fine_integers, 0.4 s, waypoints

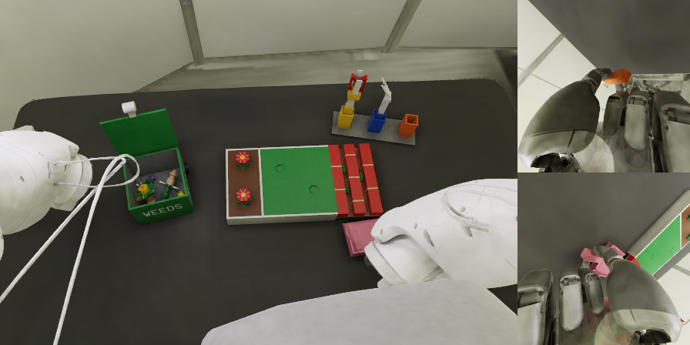R 340 -160 42, -11 32 -94, -4 95 32, 17, tips -47 -78 195, -44 -102 195, -28 -73 100, -8 -77 94, 10 -85 84. L 541 477 120, 42 7 -90, -19 98 -1, 16, tips -46 80 192, -46 105 190, -28 77 99, -7 79 94, 11 86 83. Camera 174 71 766, 45 -2 -89, -4 -100 0
33979,-16009,4190,880,-29944,-4963,1731,-4688,-7771,19494,-4417,-10226,19515,-2830,-7334,9966,-828,-7716,9404,1023,-8451,8391,54107,47692,11976,-2596,26890,378,1600,-4630,8035,19161,-4582,10516,19019,-2819,7666,9920,-748,7919,9391,1111,8550,8342

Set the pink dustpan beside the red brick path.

34536,-16028,2912,991,-30018,-4461,0,-4705,-7735,19511,-4417,-10227,19516,-2830,-7334,9966,-828,-7716,9404,1018,-8459,8385,54109,47699,11965,-2589,26899,397,0,-4648,8005,19177,-4586,10527,19023,-2819,7667,9920,-748,7920,9391,1111,8551,8342
